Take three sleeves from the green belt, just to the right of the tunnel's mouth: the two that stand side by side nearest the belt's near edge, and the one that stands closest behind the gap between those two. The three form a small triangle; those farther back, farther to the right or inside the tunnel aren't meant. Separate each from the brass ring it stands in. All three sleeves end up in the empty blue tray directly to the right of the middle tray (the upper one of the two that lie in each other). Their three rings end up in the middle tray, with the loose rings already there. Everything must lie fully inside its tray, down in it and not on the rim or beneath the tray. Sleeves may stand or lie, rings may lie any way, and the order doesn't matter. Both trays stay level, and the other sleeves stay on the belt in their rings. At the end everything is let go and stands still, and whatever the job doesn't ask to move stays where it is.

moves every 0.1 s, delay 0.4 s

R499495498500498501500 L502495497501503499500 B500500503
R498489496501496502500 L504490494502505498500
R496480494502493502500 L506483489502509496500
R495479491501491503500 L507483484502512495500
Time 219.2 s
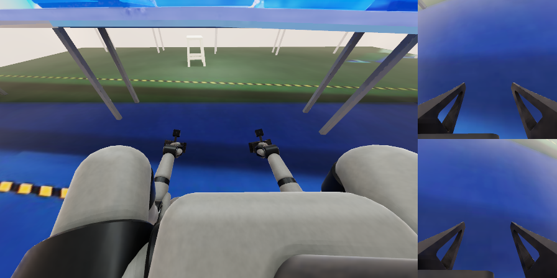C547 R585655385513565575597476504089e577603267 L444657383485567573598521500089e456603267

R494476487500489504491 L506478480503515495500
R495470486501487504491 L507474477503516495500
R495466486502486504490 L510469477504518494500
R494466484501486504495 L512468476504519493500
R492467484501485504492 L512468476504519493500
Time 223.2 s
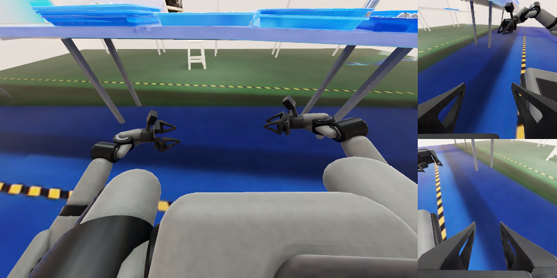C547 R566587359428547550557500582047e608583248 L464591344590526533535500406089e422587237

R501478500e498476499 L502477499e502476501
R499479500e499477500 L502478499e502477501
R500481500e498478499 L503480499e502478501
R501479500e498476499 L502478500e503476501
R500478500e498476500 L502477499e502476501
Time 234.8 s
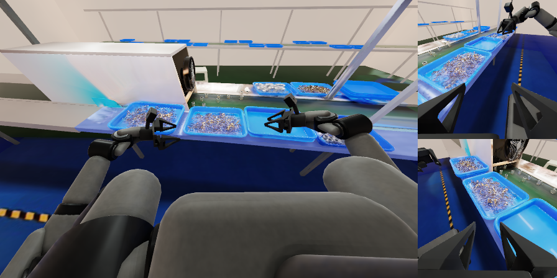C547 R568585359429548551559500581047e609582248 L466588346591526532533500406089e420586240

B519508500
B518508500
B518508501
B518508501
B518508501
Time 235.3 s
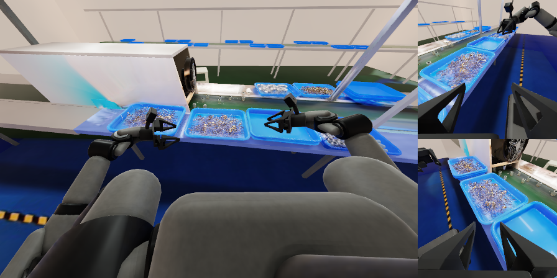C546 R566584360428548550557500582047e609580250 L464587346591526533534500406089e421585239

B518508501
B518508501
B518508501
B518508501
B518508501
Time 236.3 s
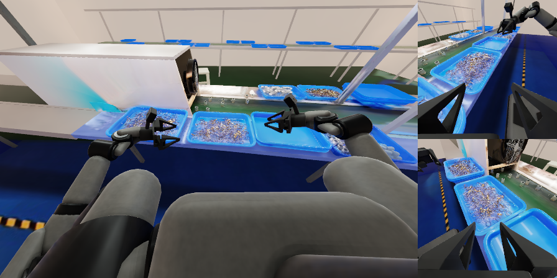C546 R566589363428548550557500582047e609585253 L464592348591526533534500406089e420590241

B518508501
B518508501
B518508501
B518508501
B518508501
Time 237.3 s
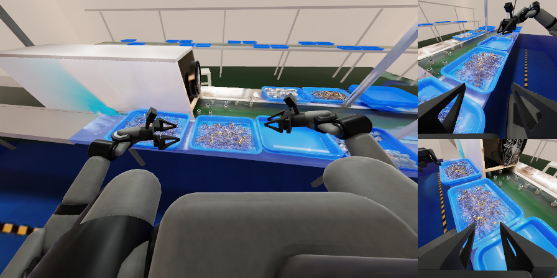C546 R566583359427548550556500583047e611579249 L465586343590526534535500406089e422584236

B518508501
B518508501
B518508501
B518508501
B518508501
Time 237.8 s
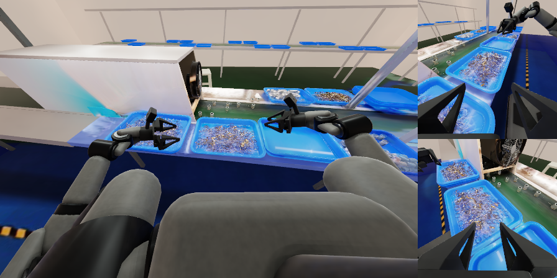C546 R567585361428548550557500582047e610581251 L465588346591526533534500406089e421586240

B518508501
B518508501
B518508500
B518508500
B518508501
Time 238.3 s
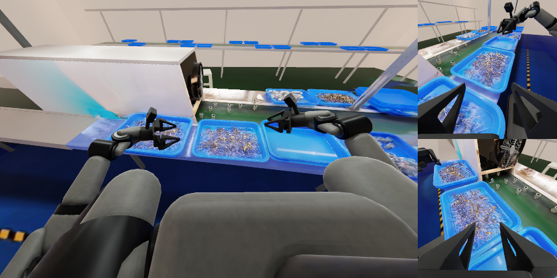C547 R568587357428548550557500582047e612583248 L467590343591526533535500406089e423588236

B518508501
B518508501
B518508501
B518508501
B518508501
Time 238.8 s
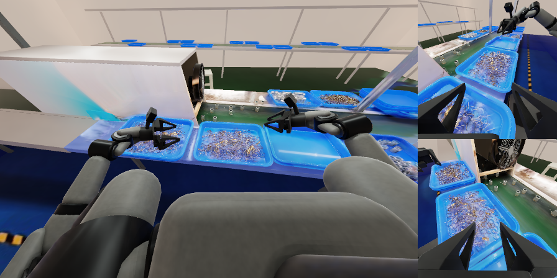C546 R565588363428548550557500582047e609584253 L463591348590526534535500406089e420589241

B518508501
B518508500
B518508501
B518508501
B518508501
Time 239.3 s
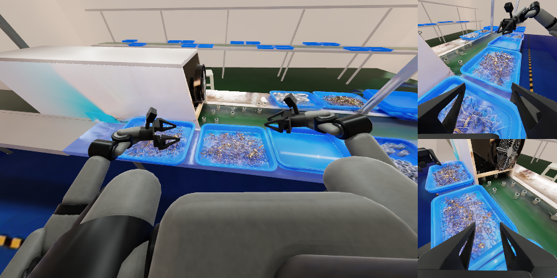C546 R566587363427548550557500582047e610583253 L464590347590526534535500406089e421588240

B518508501
B518508501
B518508500
B518508501
B518508501
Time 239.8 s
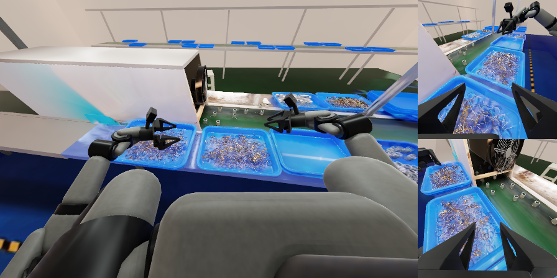C546 R569586359429548551558500581047e610582248 L467589346591526532533500406089e422587240

B518508501
B519508501
B519508501
B518508501
B518508501
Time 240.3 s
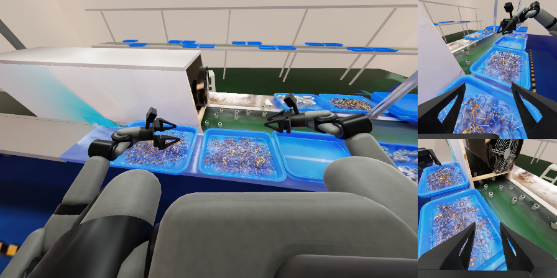C546 R566583359428548551558500582047e609579249 L464586345591526533534500406089e420584239

B518508501
B518507500
B518507500
B518508501
B518508501
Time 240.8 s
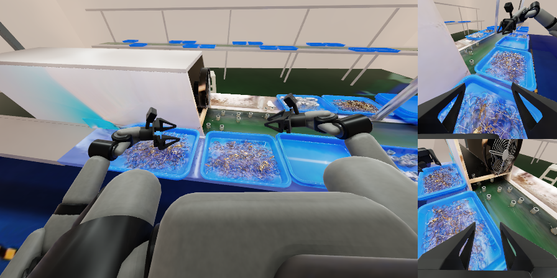C546 R566587359428548550557500582047e609583249 L464590345591526533534500406089e420588238

B518508501
B518508501
B518508501
B518508501
B518508501
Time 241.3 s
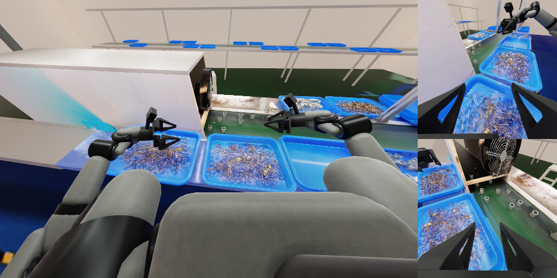C546 R566586362427548550557500582047e610583253 L465589347590526534535500406089e422587240

B514506500
B509504500
B505502500
hold
hold
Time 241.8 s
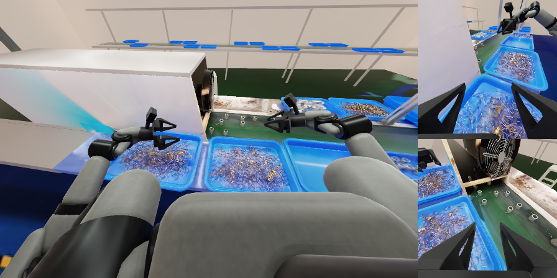C546 R568588362428548551558500582047e611584251 L466591348591526533534500406089e422589241

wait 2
R496503504499497500500
R491506508499494499500
R486509514499489498500
R485509518500487496500
R482512522500485495500
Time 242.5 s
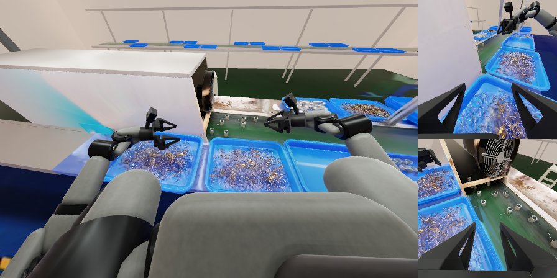C547 R566587360426548548555501583047e612583252 L465590343590526535536500407089e423588236

R478512525501482495500
R477512527501481496500
R476508529501481496500
R473508527501482497500
R471509526501483498500
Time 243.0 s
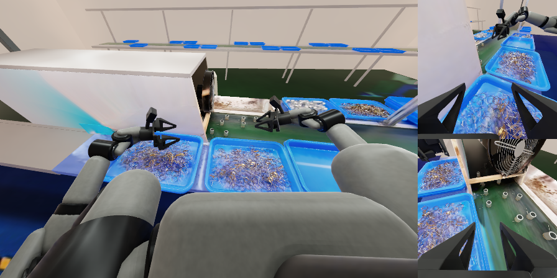C547 R556597368419553526531502595047e611575267 L465590343590526535536500407089e423588236

R470514518501488498500
R469517511500492499500
R474514505501495500500
R482515502e491499507
R488510500e497496503
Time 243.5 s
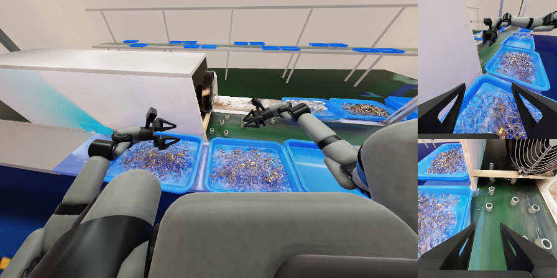C547 R546605379418557504505502600047e601572285 L465590343590526535536500407089e423588236

R494507501
R496502502
R497502502
R497501501
R498500501
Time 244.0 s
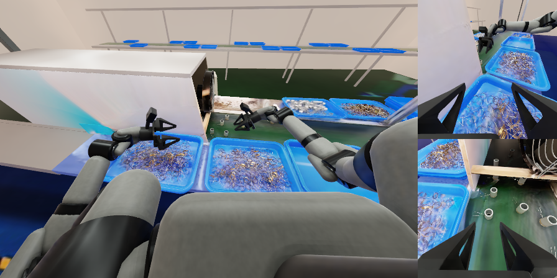C547 R536613380419558498499502600047e594573291 L465590343590526535536500407089e423588236

hold
hold
hold
hold
hold
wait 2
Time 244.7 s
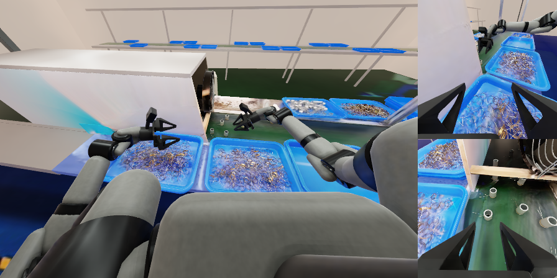C547 R535613380418558499499501600047e594573291 L465590343590526535536500407089e423588236

R494505500
R488511501
R483515500
R483515500
R485514500
R487514500
R489512499
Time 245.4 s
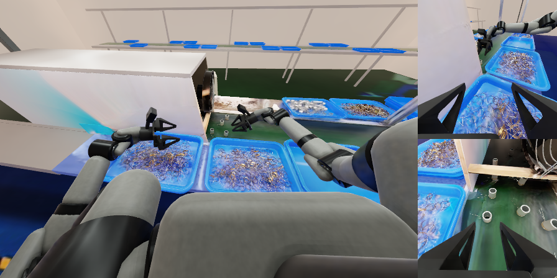C547 R532616381419558499500501600047e592574292 L465590343590526535536500407089e423588236

R490511499
R492508499
R494507499
R497505499
R498504499
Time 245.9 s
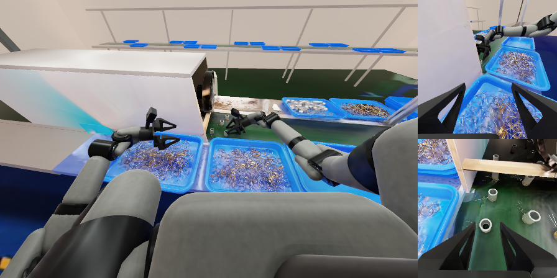C547 R525621381418558499499500600047e587576294 L465590343590526535536500407089e423588236

R499502499499501500468
R500502499499501500468
R501502498499500500481
R501502498499500500491
R500501498499500500492
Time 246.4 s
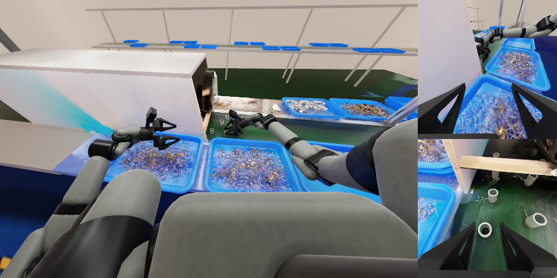C547 R523624381418558500500500600033e585577294 L465590343590526535536500407089e423588236

R500501498499500500492
R501494498
R501486499
R508475500
R516469500
R524472501
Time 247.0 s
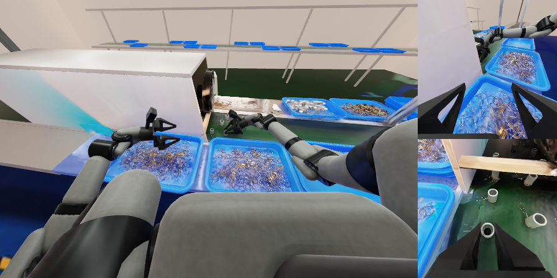C547 R523624381418558500500500600023e586577294 L465590343590526535536500407089e423588236

R528478502
R520487502
R508492502
R500492501
R499492501
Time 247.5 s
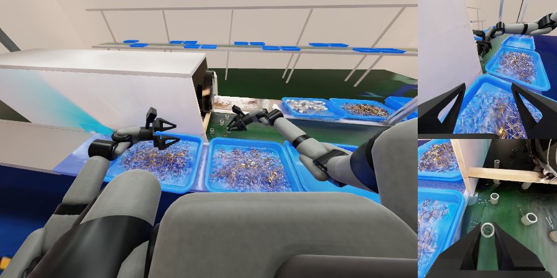C547 R529615380418558498499502600023e591575293 L465590343590526535536500407089e423588236

R499493502
R500494502
R500494502
R500495501
R500497501
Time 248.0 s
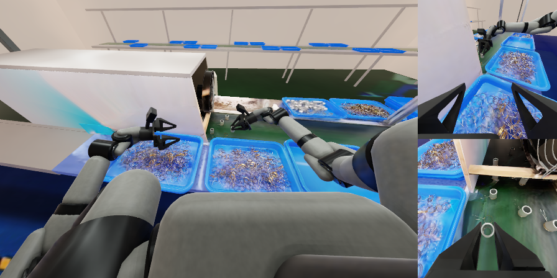C547 R532615380419559499500502600023e593573292 L465590343590526535536500407089e423588236

R500498500
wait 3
R511494496500503500490
R521488492500505500490
R539487488500510499490
R549488484500513498490
R558496475499515498490
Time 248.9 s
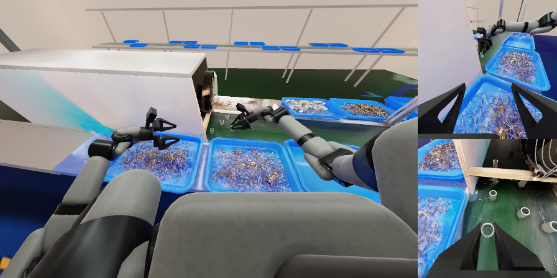C547 R531612380418558499499502600023e594573291 L465590343590526535536500407089e423588236

R562500470498516498490
R564506466497516498490
R562510464497516498490
R561513463497516498490
R555515464497514498490
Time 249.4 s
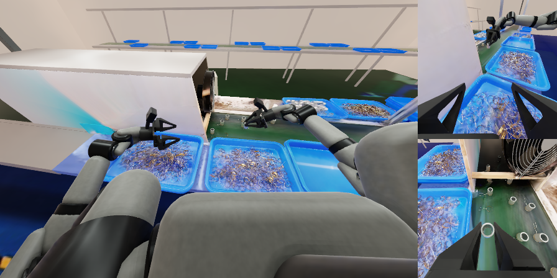C547 R554601372419556518521498598023e611568274 L465590343590526535536500407089e423588236

R532519472496508498490
R533521468495509500490e492531460
R546514464496514501490
R560511464498518501490
R558514462497517502490
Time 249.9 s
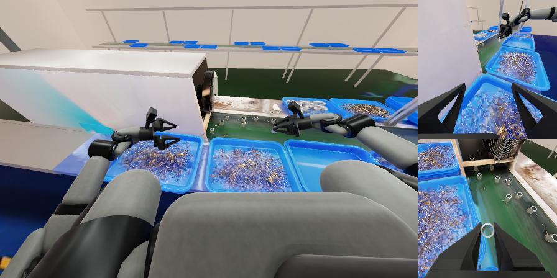C547 R583599360428557538544496590023e622562250 L465590344590526535536500407089e423588236

R548526469497513502490
R540535476498510501490e483522481
R521538484499504501490e486520491
R511533492
R507518499
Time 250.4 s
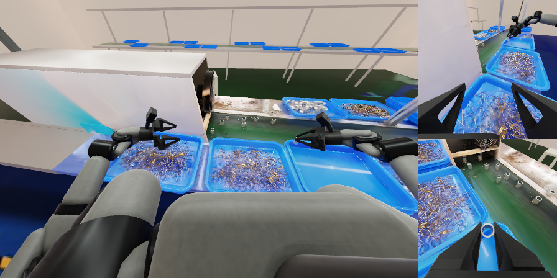C547 R605602346437557552562498578023e617575233 L465590343590526535536500407089e423588236

R505509500
R503504500500501499522
R501503500499501499522e496505501
R501503500499501500516e496505501
R499502500
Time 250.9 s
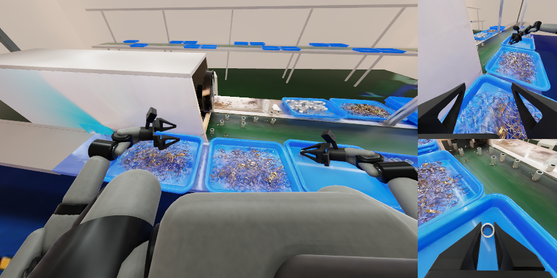C547 R614617340439557554567501574023e612582228 L465590343590526535536500407089e423588236

R499503499
R500503499
R500503499
hold
hold
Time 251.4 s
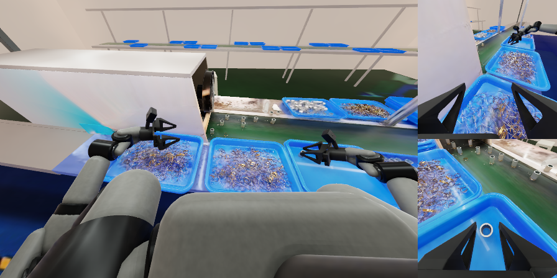C547 R615617341440558555567500574043e611583229 L465590343590526535536500407089e423588236

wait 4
R500489500
R500479500
R490468506501496499500
R477466512501493499500
R459476523501488499500e509493522
R448486531501485499500e512490532
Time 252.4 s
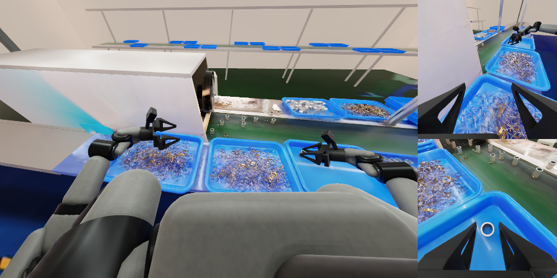C547 R615616340440559555568502573043e612583230 L465590343590526535536500407089e423588236

R442494532501483500500
R448491534502484498500
R448489536503484498500
R450487537503484498500
R451486537504485498500
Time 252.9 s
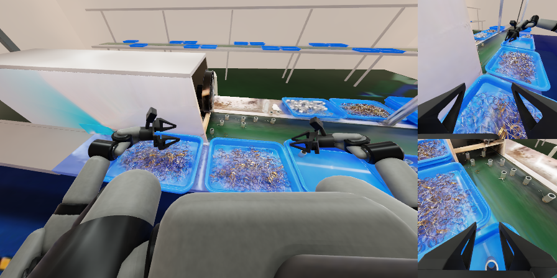C547 R597608349430557543554503584043e615579239 L465590343590526535536500407089e423588236

R450483540505485498500
R446482540505484500500
R443484538504484501500
R444487535503485502500
R445490532503486502500
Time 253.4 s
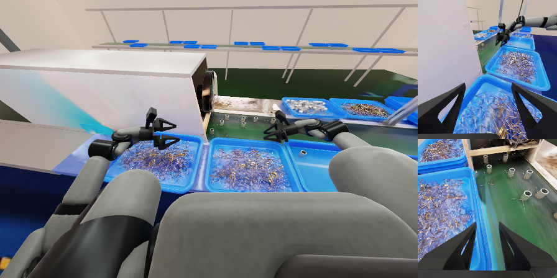C547 R570610363422559521529504596043e616570262 L465590343590526535536500407089e423588236

R455499522503490502500
R463508513502494501500
R475512506501497501500
R484515501
R490510501e496498503
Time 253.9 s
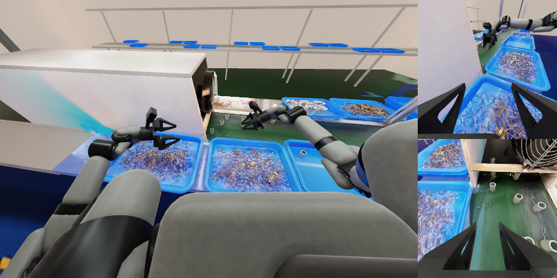C547 R544609378419559502504502600043e600573286 L465590343590526535536500407089e423588236

R492508501e498497503
R497504501
R498498503
R499497503
R500497503
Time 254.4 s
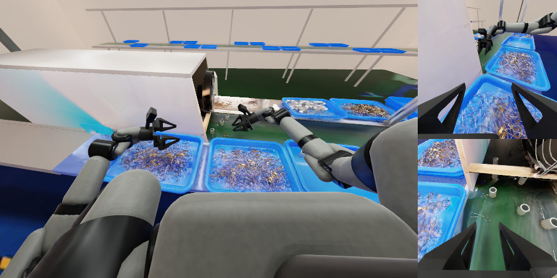C547 R533617379419559498499503600043e593574292 L465590343590526535536500407089e423588236

R501497503
R501497502
R500497502
R501497501
R501498501
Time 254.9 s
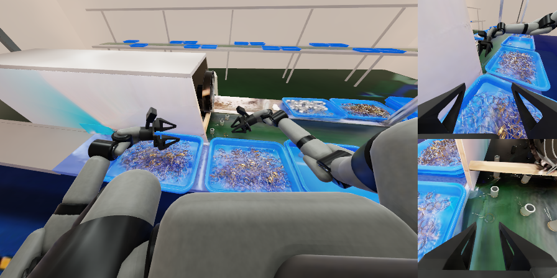C547 R532617379419558498499502600043e592574292 L465590343590526535536500407089e423588236

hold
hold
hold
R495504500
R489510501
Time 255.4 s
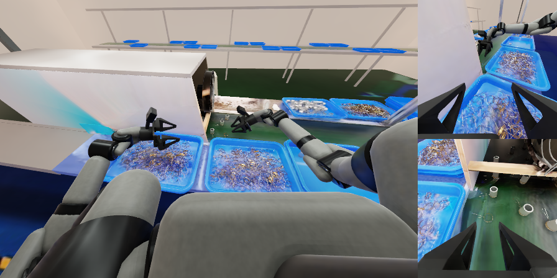C547 R532617380419558499499501600043e591575292 L465590343590526535536500407089e423588236

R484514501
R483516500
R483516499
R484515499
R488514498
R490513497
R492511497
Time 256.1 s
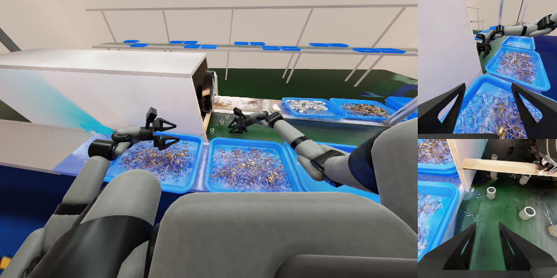C547 R527621382418558501500499600043e588576293 L465590343590526535536500407089e423588236

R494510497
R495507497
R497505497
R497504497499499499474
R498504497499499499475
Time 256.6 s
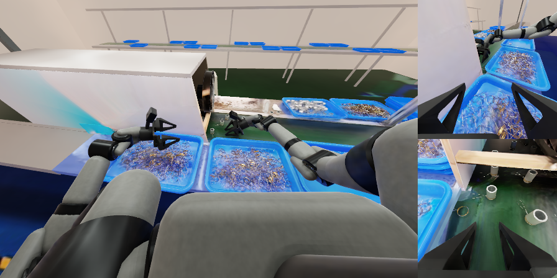C547 R524626382418558501500499600043e585578294 L465590343590526535536500407089e423588236

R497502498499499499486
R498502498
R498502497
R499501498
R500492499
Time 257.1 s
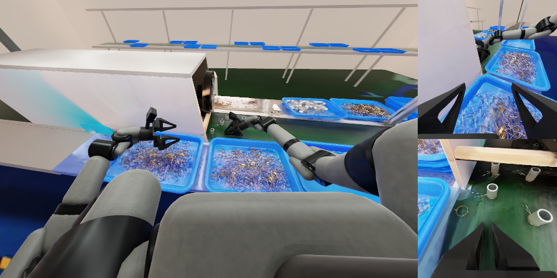C547 R523627382419558500500500600017e584578295 L465590343590526535536500407089e423588236

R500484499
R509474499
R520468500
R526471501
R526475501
